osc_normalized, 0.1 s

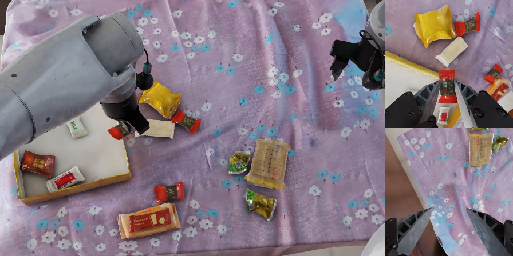R 294 -444 157, 0 0 -100, 71 71 0, 66. L 438 -7 77, -6 7 -100, -96 -28 3, 27. Camera 100 2 825, 34 -17 -93, -44 -90 0

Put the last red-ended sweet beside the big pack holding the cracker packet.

[0.000, 0.000, 0.000, 0.000, 0.000, 0.000, -0.58, -0.028, -0.075, -0.003, -0.015, -0.006, -0.017, 0.45]
